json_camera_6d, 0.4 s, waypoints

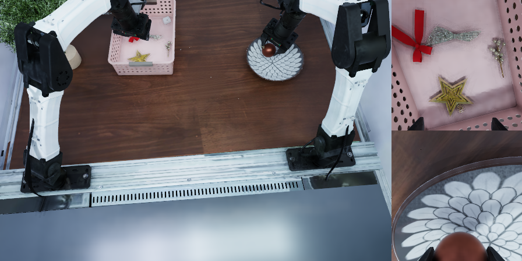R 258 -284 982, -18 33 93, 80 60 -6, 46. L -189 -311 926, 10 15 98, 96 23 -14, 62. Camera 843, -1 -39 -92
{"right": {"position": [0.258, -0.284, 0.982], "rotation": [0.575, -0.732, 0.365, 0.799, 0.599, -0.059], "gripper": 0.046}, "left": {"position": [-0.189, -0.311, 0.926], "rotation": [0.246, -0.961, 0.124, 0.964, 0.229, -0.138], "gripper": 0.062}}

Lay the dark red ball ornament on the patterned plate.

{"right": {"position": [0.265, -0.282, 0.993], "rotation": [0.570, -0.745, 0.348, 0.810, 0.581, -0.081], "gripper": 0.035}, "left": {"position": [-0.198, -0.291, 0.942], "rotation": [0.276, -0.934, 0.227, 0.960, 0.255, -0.118], "gripper": 0.062}}
